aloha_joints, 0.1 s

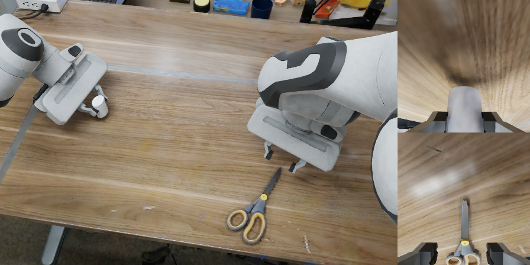R joints 3 31 5 -116 15 120 66, 491 -145 69, -46 22 -86, -42 -91 0, 48. L joints 41 57 -29 -88 -17 109 -2, 600 316 45, -22 -74 -64, 96 -28 -1, 30. Camera 93 -15 794, 52 7 -85, 14 -99 0
[0.711, 0.989, -0.499, -1.540, -0.300, 1.904, -0.027, 0.38, 0.046, 0.548, 0.079, -2.025, 0.269, 2.097, 1.154, 0.61]

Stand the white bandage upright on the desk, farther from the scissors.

[0.708, 0.990, -0.496, -1.542, -0.297, 1.907, -0.027, 0.35, 0.046, 0.552, 0.078, -2.028, 0.269, 2.105, 1.152, 0.60]
